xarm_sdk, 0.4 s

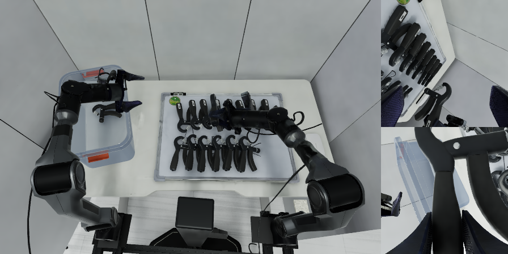R 336 -60 249, 32 82 -47, -30 -39 -87, 27. L 408 209 303, 48 -71 -51, 60 -16 78, 84. Camera -89 6 961, 47 2 -88, 3 -100 -1
right.set_servo_cartesian([335.8, -60.3, 248.7, -118.4, 7.0, -24.7])
right.set_gripper_position(229)
left.set_servo_cartesian([408.2, 209.1, 303.1, 123.3, 20.6, 46.9])
left.set_gripper_position(712)

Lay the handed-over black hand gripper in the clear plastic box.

right.set_servo_cartesian([378.0, 39.7, 336.6, -99.9, 26.0, -12.2])
right.set_gripper_position(0)
left.set_servo_cartesian([381.0, 154.1, 321.6, 104.2, 25.6, 33.5])
left.set_gripper_position(714)
